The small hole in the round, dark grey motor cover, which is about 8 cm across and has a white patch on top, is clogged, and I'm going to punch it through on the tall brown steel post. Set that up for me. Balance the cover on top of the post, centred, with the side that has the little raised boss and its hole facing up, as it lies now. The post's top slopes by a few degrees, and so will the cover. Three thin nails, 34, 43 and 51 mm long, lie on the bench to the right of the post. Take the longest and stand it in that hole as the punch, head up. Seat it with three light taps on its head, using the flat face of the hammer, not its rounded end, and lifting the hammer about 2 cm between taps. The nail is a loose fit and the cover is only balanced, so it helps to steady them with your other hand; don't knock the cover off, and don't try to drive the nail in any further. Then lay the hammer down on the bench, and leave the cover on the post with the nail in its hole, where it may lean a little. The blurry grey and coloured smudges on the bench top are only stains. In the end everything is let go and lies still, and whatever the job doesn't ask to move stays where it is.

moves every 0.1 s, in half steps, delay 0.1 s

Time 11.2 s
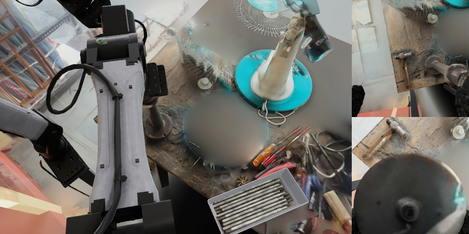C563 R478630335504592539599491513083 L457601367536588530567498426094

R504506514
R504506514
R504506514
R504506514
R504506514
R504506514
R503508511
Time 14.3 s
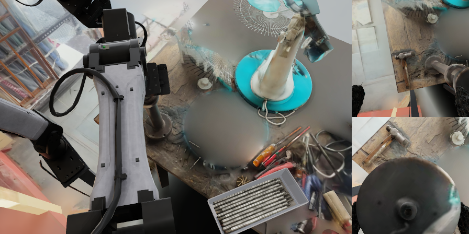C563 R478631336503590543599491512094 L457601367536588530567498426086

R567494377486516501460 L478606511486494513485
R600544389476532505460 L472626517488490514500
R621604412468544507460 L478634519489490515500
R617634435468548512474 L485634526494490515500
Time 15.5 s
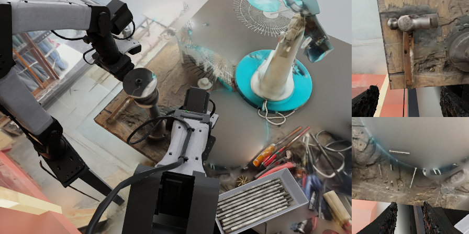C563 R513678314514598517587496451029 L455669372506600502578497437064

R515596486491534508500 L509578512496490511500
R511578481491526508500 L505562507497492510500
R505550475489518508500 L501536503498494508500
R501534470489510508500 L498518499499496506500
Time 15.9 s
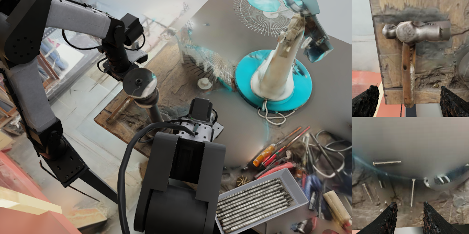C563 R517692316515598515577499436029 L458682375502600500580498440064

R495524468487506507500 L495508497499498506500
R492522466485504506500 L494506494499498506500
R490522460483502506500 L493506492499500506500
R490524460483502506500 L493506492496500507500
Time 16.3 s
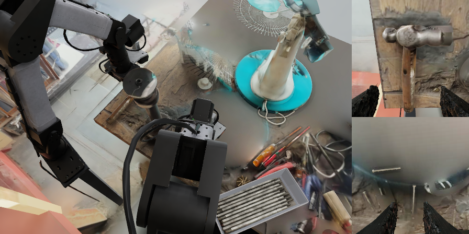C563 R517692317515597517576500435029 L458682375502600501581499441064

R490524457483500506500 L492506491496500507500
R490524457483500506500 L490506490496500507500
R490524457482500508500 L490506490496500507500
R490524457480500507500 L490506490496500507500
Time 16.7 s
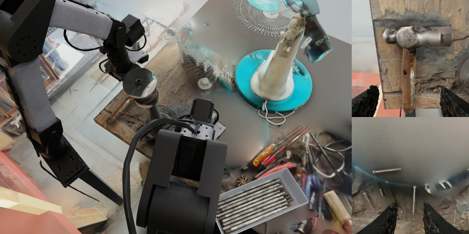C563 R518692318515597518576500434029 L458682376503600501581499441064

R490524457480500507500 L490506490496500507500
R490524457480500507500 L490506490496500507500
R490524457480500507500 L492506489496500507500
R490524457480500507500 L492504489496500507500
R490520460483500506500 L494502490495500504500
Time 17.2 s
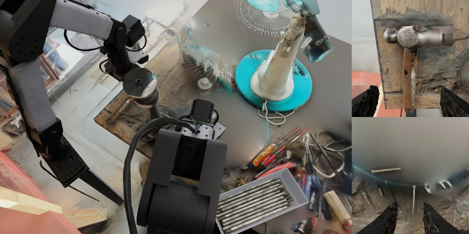C563 R517693317515597517576500434029 L458683376501600501580500441064

R492512466485500506500 L493502492
R493508471488500505500 L493502492
R491506475490500506500 L493502492
R491506475491500504500 L493500492
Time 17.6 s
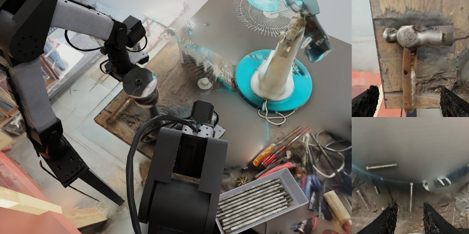C563 R517694316514598514575498434029 L458683375501600501580500440064

R491506475491500504500 L493500492
R491506475491500504500 L493500492
R491506475491500504500 L493500492
R491506475491500504500 L493500492
R494504478491500504500 L493500492
R494502485494500503500 L495500493
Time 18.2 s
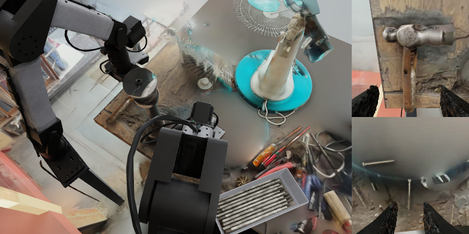C563 R517695313514598511575497434029 L458683375501600501580500440064

R497500494 L496500495
hold
hold
hold
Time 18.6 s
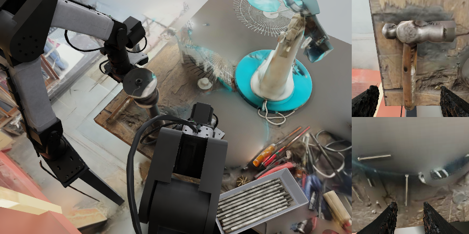C563 R517695312513599510575496434029 L457683374500600500580500440064

hold
hold
hold
hold
hold
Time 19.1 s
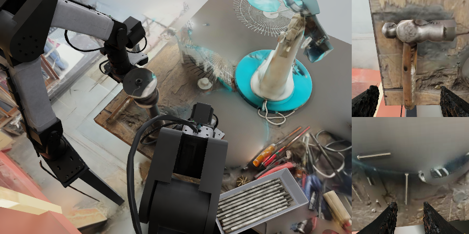C563 R516695312513599509575497434029 L457683374500600499580500440064

R502510508504500500513 L503524502
R502522513507502499513 L505546503
R504530514508504498507 L506562506503502499500
R503536515511504497500 L508564509505502496500
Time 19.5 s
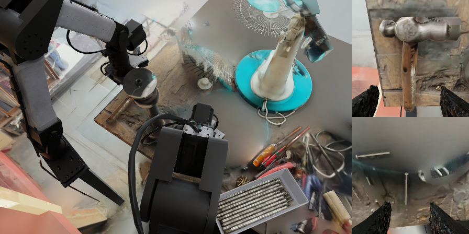C563 R516697312512599509575497434041 L457688373498600496580500441064

R505532516511504497500 L508556509507502495500
R504526518511502497500 L511550513507502495500
R504522521511502497500 L511546513507502495500
R504522518508500498500 L509544512507502495500
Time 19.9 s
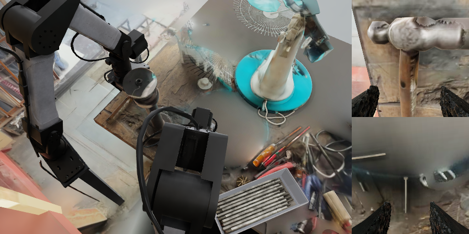C563 R516701312512599510574497433042 L457697373498600496580500441064

R502524513508500498500 L508542509507502495500
R502522513506500497500 L507540508507504495500
R502522513508500498500 L505532507507504495500
R502524513508500498500 L505524507507502495500
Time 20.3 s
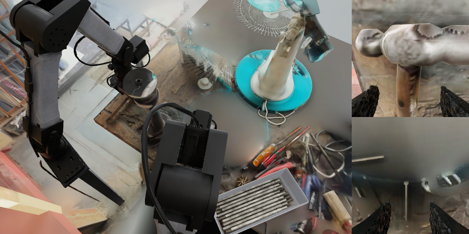C563 R516704312513599510574497433042 L457702374498600496580499441064

R502526513508500498500 L505514507506502497500
R502526513506500497500 L505510507506502497500
R502526513506500497500 L504508505505502498500
R502524513508500498500 L503506504505504498500
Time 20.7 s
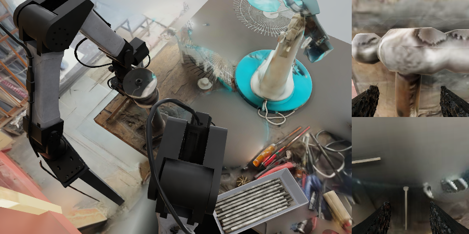C563 R516707312513599510574497433042 L457703374499600497580500441064

R502528513508500498500 L503506504
R502536513508500498500 L503506504
R502534513508500498460 L503506504504502497460
R502534513506500497460 L503506504504502497460
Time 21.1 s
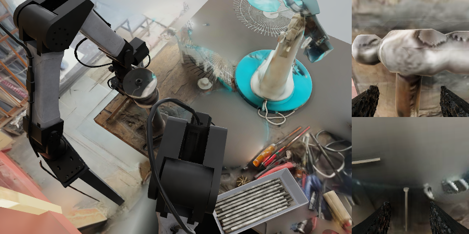C563 R516707313512599512574499433030 L457703374499600498580500441054

R503534502502502497482 L503506502504502497460
R501534494 L503506502504502497475
R501534494 L503506502504502497476
R501534494 L503506502504504497476
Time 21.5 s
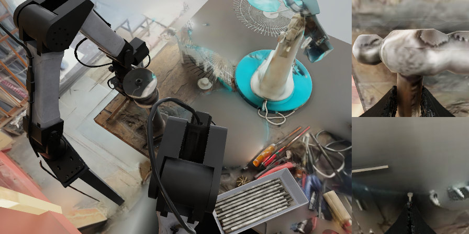C563 R516707315512598514574500433001 L457703374498600498580500441025

R501534494 L503506502
R501516494 L503470502
R501496494 L503436502
R501460494 L501386507509508489490
R503422495 L500336516517514482490
R501384498 L498316531533530461490
R501358510506500494500 L491324532541542447490
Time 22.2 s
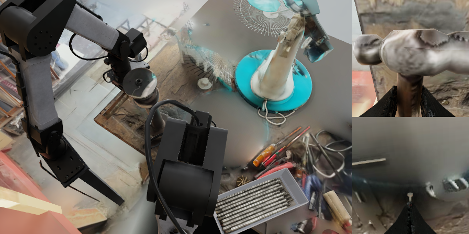C563 R516701313511599512574499433001 L457685377504600505577500437025

R498354515523488497500 L484344525542552441490
R493360512535478499500 L492352523546562439490
R485366506546468500500 L510348526552568433490
R481374505549462502500 L523336529559572428490
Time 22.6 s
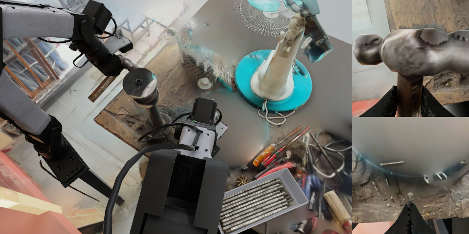C563 R516682315512596524576507436001 L449668379526595517567495426025

R476376514554458503500 L535326524566574427490
R473372524556456502500 L541320516573576428490
R473366528562456500500 L550314510585574438490
R472360533564454500500 L552304509599572446490
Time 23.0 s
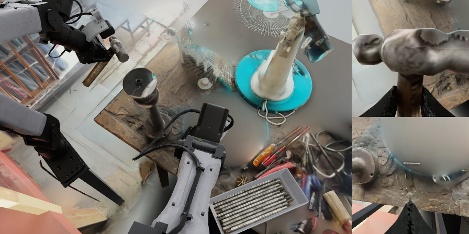C563 R513662313502588548585524453001 L447650382558578525542497409025

R472358533567454499500 L553292504612570453490
R470354533570454498500 L551288499617566456490
R463354532570454498500 L551294492620564458490
R459350532573452497500 L548296484623564457490
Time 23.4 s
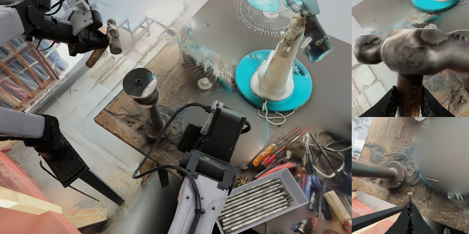C563 R511647315491574566589536473001 L450634381573560532523523405025

R452352533573452493500 L545308465625564458490
R447350532575452489500 L541324447624564460490
R436352533576452483500 L538350425626562468490
R432352531578454480500 L534364411630560477490
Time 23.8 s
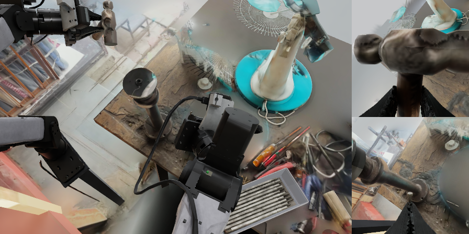C563 R504629318474552582591542502001 L455616377588531535509562422025

R426362529577456477500 L529380399631556484490
R419370530576456474500 L525390395633552488490
R421386531572458474500 L520408394622546491490
R428396530571464476500 L518424398612542492490
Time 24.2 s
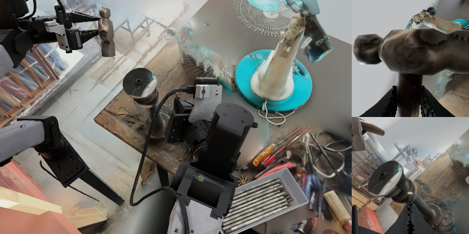C563 R497618322463534587590535525001 L458609368594514529502587451025

R437414531566468477500 L515432412597536495490
R442430534560472479500 L511440424584530497490
R448442535556474479500 L507446442566524496490
R448446535556476479500 L507452456554520498490
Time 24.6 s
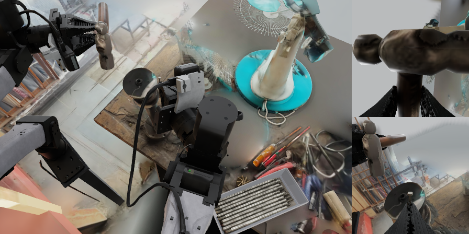C563 R489612327453519586587523543001 L459606359597505522500597478025

R449450533556478479500 L506458464545516498490
R450456532556478479500 L504458468540514498490
R452458528553480479500 L505460471538514498490
R453458526553480479500 L505462471538512498490
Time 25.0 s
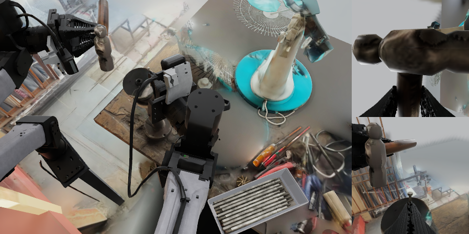C563 R483612334446510583584512553001 L459605358598504520500599483025

R457454519549482482500 L505462471536512497490
R462448515547484483500 L504462472535512499490
R471442507543488485500 L504462472535512499490
R477436501539492488500 L505464471533512498490
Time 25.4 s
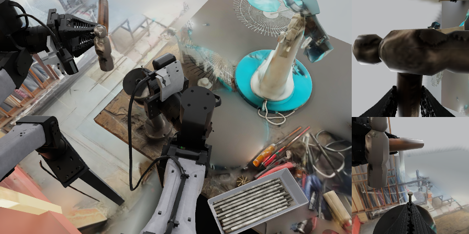C563 R479615338441504580580503559001 L459605358598504520499599485025

R480436498535494490500 L505464471531512497490
R480442498531494490500 L504464472531512497490
R480446498528494491500 L505464471531512497490
R482450499525494491500 L505464471531512497490
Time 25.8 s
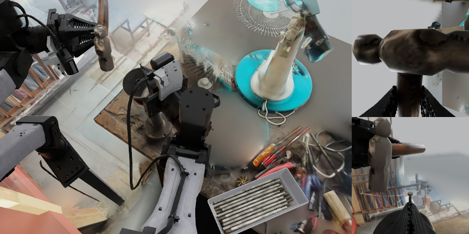C563 R479613338440502580580500560001 L459605358598503520500599485025

R482448499525494491500 L504464472531512499490
R483448497525494491500 L504464472531512499490
R483448497525494491500 L505464471531512499490
R483450497525494491500 L504464472531512499490
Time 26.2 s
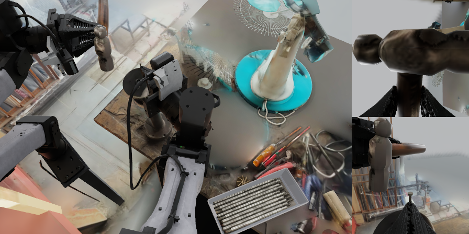C563 R479613338440502580580500560001 L459604358598503520500599486025

R483450497525494491500 L504464472531512499490
R482450499525494491500 L504464472531512499490
R482450499525494491500 L504464472529510498490
R483450497525496491500 L504464472529510498490
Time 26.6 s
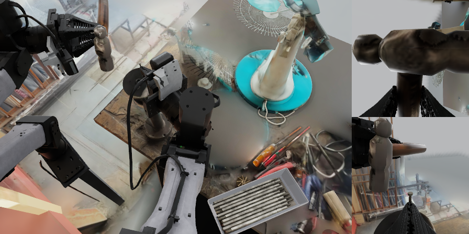C563 R479613338440502580580500560001 L459604357598503519499599486025

R482450499525496491500 L504464472529510498490
R484450500525496491500 L504464472529510498490
R485450498525496491500 L504464472529510498490
R485450498525496491500 L504464472529510498490
R485450498525496491500 L503466474529510498490
R485450498525496491500 L503472483523508499490
R485450498525496491500 L502480492517504498490
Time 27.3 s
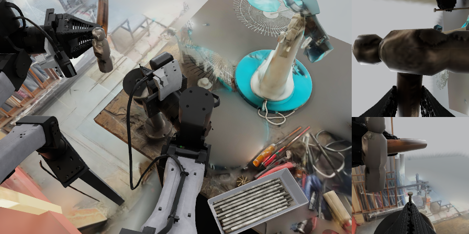C563 R479613338440502580580500560001 L459602355599502516500600492025

R487452499525496493500 L501484498514502499490
R489460499519496495500 L500484500514500499490
R495472497514498496500 L499488502512500500490
R497482498508498498500 L499488502512500500490
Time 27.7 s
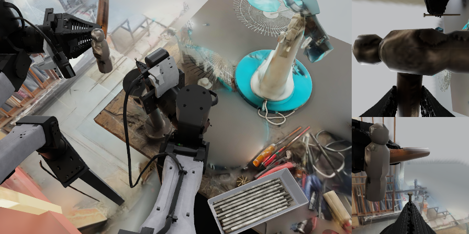C563 R477609339439497579579493561001 L460601354599501514500600494025

R497486496508498498500 L499488502512498500490
R497486496507498499500 L500488504512498500490
R497486498507500499500 L500488504512498500490
R497488498 L500488504512498500490
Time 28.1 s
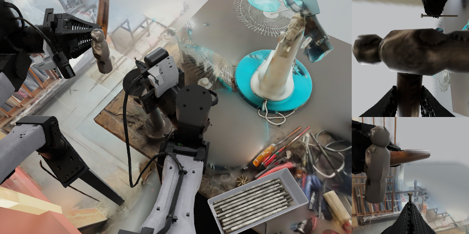C563 R477608338438497579579492561001 L460601354599501514500600494025

R497490498 L500488504512498500490
R499490497 L500488504512498500490
R499492497 L500488504512498500490
R499492497 L500490504510498499490
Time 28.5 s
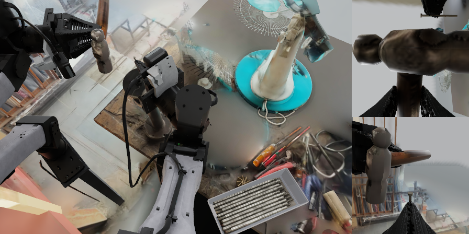C563 R477608338438496578578492562001 L460601354599501514500600495025

R499492497 L500492504507498499490
R499492497 L498494503
R499492497 L498498503
R499494497
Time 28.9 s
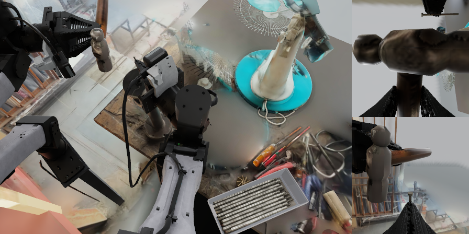C563 R477608338438496578578491561001 L460600354599500514500600499025

R499494497 L500498504
R499494497
R495502497 L498498503
R490510497
R486518497
R488528498 L500498504
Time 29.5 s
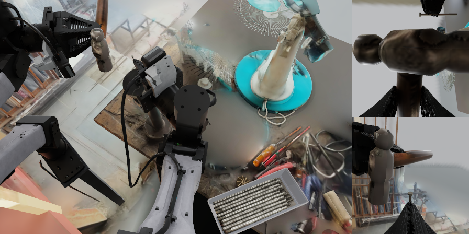C563 R475606338437494577577489562001 L460600354599500514500600499025

R491538500 L500498504
R496542503495504502500
R503540504495504502500
R505536503496506500500
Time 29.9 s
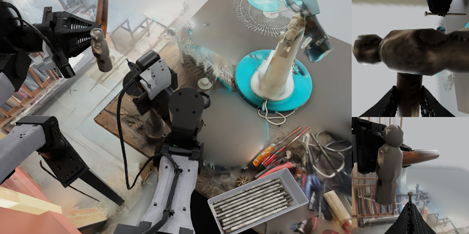C563 R473609338436494576576489564001 L460600354599500514500600499025

R508536502496506500500
R506536501496506503500
R508536502496506503500
R508538502495506502500
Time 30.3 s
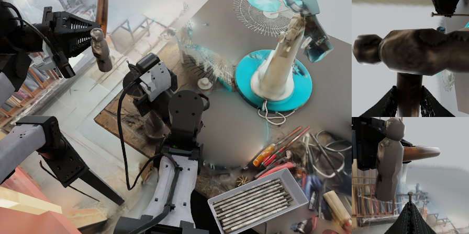C563 R473611338435494576576488564001 L460600354599500514500600499025

R508530502495506502500
R508524502495506502500
R508524502495506502500
R508524502495506502500
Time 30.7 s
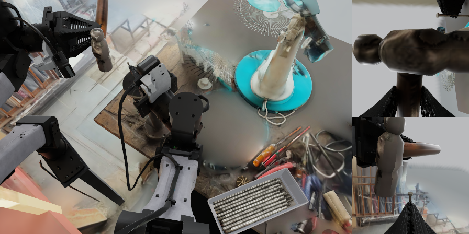C563 R473612338435494576576488564001 L460600354599500514500600499025

R508524502495506502500
R508524502495506502500
R508524502495506502500
R506522501495506502500
R506514501
R503506502
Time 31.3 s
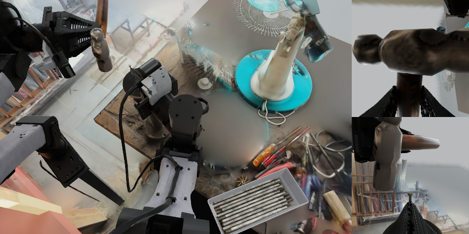C563 R474614338437495577577490563001 L460600354599500514500600499025

hold
hold
hold
hold
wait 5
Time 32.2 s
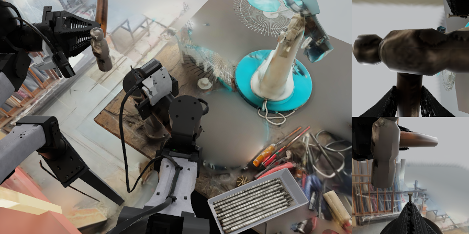C563 R474615338438495578578490562001 L460600354599500514500600499025

hold
R503500499
R507502499
R511504501
R513506501
R509502500
R508498498
R508496498
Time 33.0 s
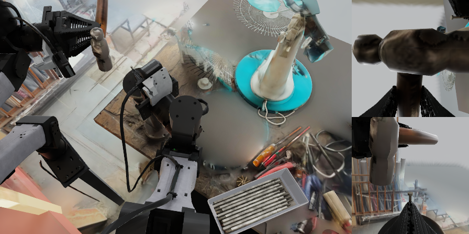C563 R474616339438496578578490562001 L460600354599500514500600499025

R508498498
R508498498
R508498498
R508498498
R508498498
R508498498
R508498498
R506498497
hold
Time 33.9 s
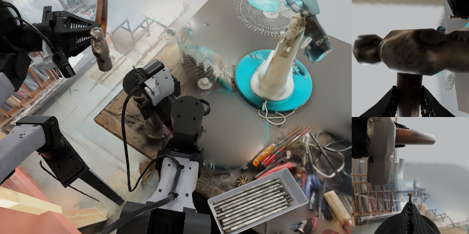C563 R476616339439495579579490561001 L460600354599500514500600499025

hold
R497498498
hold
hold
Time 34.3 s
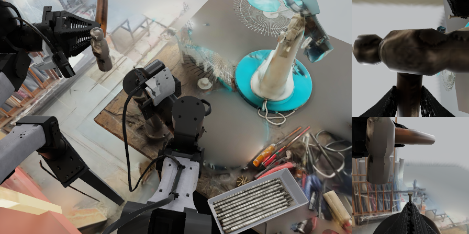C563 R475616339438495579579490561001 L460600354599500514500600499025

hold
R498498499496498507500
R500500500490498513500
R500502500491498511500
R500504500492498509500
R500502500494498506500
hold
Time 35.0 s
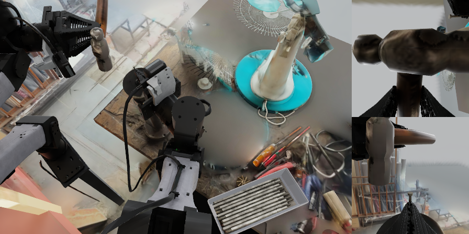C563 R475616338438495578578495562001 L460600354599500514500600499025

hold
hold
R502502501499500502500
R501502503500500500500
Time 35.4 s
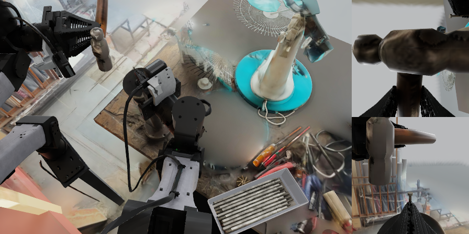C563 R475616338437495578578495562001 L460600354599500514500600499025

R501504503
hold
hold
hold
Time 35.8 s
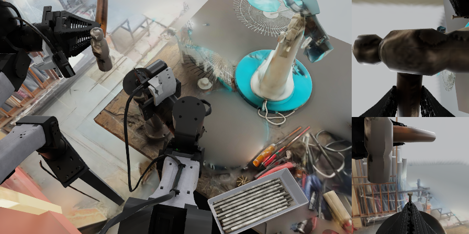C563 R475617339437496578578496562001 L460600354599500514500600499025

hold
hold
R500500500502502497500
R500500500503502495500
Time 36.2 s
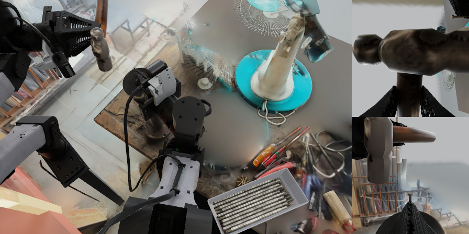C563 R475617339437495578578496562001 L460600354599500514500600499025

R500502500
hold
R500506500
R500510500499500497500
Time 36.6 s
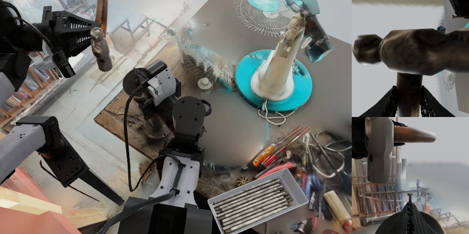C563 R475617339437495578578495562001 L460600354599500514500600499025

R500510500
R500510500
R500506500
R500506500
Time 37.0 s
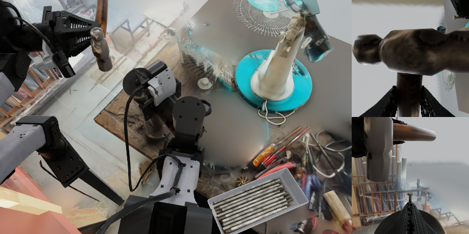C563 R475617339437496578578495562001 L460600354599500514500600499025

R500504500
hold
hold
hold
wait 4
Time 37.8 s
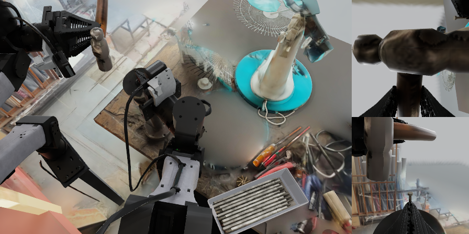C563 R475618339437496578578494562001 L460600354599500514500600499025

hold
R500504500 L508476498502498497490
R500506500 L515450494501496494490
R500508500 L526428494503494490490
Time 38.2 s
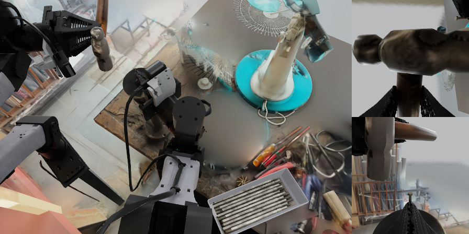C563 R475618339437496578578493562001 L460599354599500514501600498025

R500510500 L535418495504490489490
R502508501 L547438494504488489490
R501506498 L554462498502484488490
R501504498 L542498510499482490490
